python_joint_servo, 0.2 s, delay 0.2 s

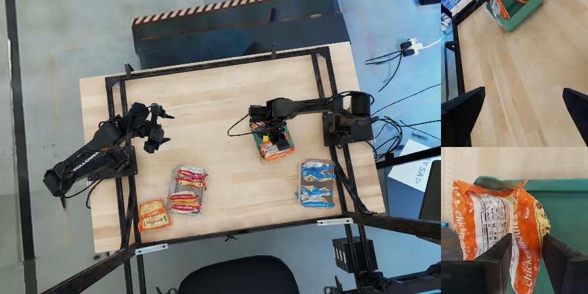R joints -11 97 64 -59 -23 -23, -13 -171 92, -39 5 -92, 90 21 -37, 26. L joints 31 45 44 -46 19 55, 71 223 211, 5 -72 -70, -84 35 -42, 79. Camera -209 74 1448, 15 -2 -99, -15 -99 0
right.servo_j([-0.195, 1.685, 1.112, -1.030, -0.406, -0.400])
right.gripper.move(0.026)
left.servo_j([0.545, 0.794, 0.776, -0.800, 0.335, 0.955])
left.gripper.move(0.079)

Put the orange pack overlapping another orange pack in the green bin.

right.servo_j([-0.050, 1.603, 1.071, -0.977, -0.195, -0.249])
right.gripper.move(0.000)
left.gripper.move(0.080)
